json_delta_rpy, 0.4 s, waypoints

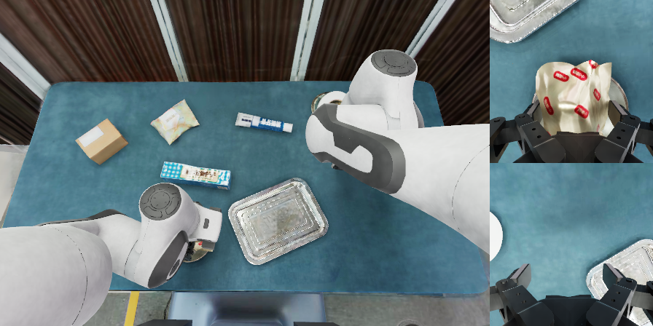R 521 -250 142, 0 0 -100, -99 14 0, 85. L 315 126 35, -2 0 -100, -99 14 2, 80. Camera 195 -28 834, 38 2 -92, 2 -100 -2

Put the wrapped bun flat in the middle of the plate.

{"right": {"position": {"x": 0.2, "y": 0.2, "z": 0.1}}, "left": {"position": {"x": -5.3, "y": 5.6, "z": -2.0}, "rotation": {"roll": 0.0, "pitch": -0.8, "yaw": 0.3}, "grip": 1.00}}
